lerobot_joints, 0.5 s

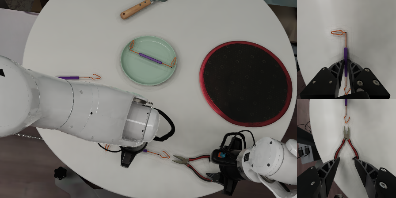R joints -105 -22 74 -120 4 40 51, 269 -217 30, 10 32 -94, 96 -29 0, 44. L joints -9 -88 51 -93 110 -34 19, 332 -1 16, -1 0 -100, 96 -29 0, 7. Camera 148 0 865, 36 -5 -93, -2 -100 5
{"right_j1.pos": -105.2, "right_j2.pos": -22.2, "right_j3.pos": 74.4, "right_j4.pos": -120.3, "right_j5.pos": 4.0, "right_j6.pos": 39.5, "right_j7.pos": 51.3, "right_grip.pos": 41, "left_j1.pos": -9.5, "left_j2.pos": -88.1, "left_j3.pos": 50.7, "left_j4.pos": -92.5, "left_j5.pos": 110.1, "left_j6.pos": -34.3, "left_j7.pos": 19.3, "left_grip.pos": 7}

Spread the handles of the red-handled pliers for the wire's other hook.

{"right_j1.pos": -104.7, "right_j2.pos": -22.6, "right_j3.pos": 73.8, "right_j4.pos": -119.8, "right_j5.pos": 3.6, "right_j6.pos": 39.2, "right_j7.pos": 51.4, "right_grip.pos": 81, "left_j1.pos": -8.8, "left_j2.pos": -89.6, "left_j3.pos": 49.8, "left_j4.pos": -91.5, "left_j5.pos": 109.2, "left_j6.pos": -35.3, "left_j7.pos": 19.2, "left_grip.pos": 0}
